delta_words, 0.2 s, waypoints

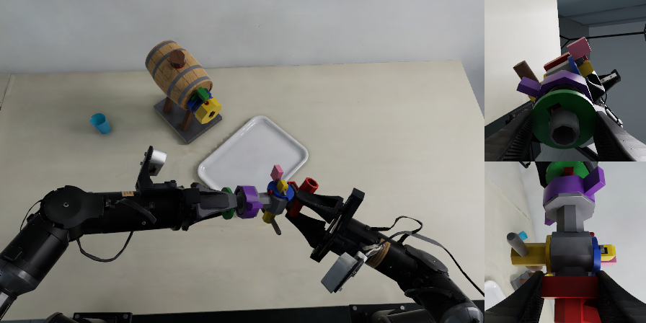R 95 577 195, -86 -3 50, 27 -87 41, 42. L -35 533 185, 91 37 20, 39 -92 -9, 51. Camera 857, 0 90 44, 100 0 0

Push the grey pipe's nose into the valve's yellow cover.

R close 14 L right 8 down 3 away 2 tipaway 0 close 13
